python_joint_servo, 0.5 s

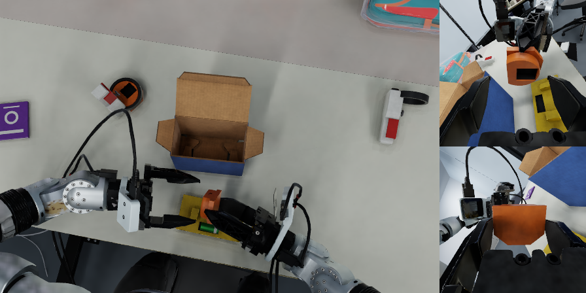R joints -39 -64 78 -21 108 -8 41, 208 6 109, 21 98 4, 49 -7 -87, 56. L joints -26 79 -57 -14 -22 -44 -13, 207 50 116, 22 -97 -13, -86 -12 -50, 63. Camera 115 -26 899, 24 7 -97, 28 -96 0
right.servo_j([-0.689, -1.121, 1.364, -0.358, 1.885, -0.141, 0.721])
right.gripper.move(0.056)
left.servo_j([-0.451, 1.374, -1.001, -0.239, -0.384, -0.773, -0.234])
left.gripper.move(0.063)

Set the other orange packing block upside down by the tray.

right.gripper.move(0.044)
left.servo_j([-0.479, 1.320, -1.010, -0.272, -0.350, -0.684, -0.222])
